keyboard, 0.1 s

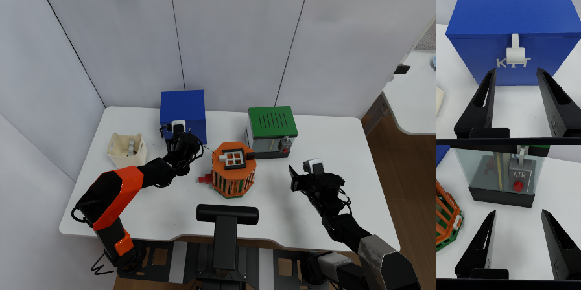R 274 772 421, -20 35 92, 98 -1 22, 49. L -124 763 550, -7 38 92, 100 0 7, 45. Camera 933, 0 84 55, 100 0 0

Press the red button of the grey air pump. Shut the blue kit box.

L> r1 s3
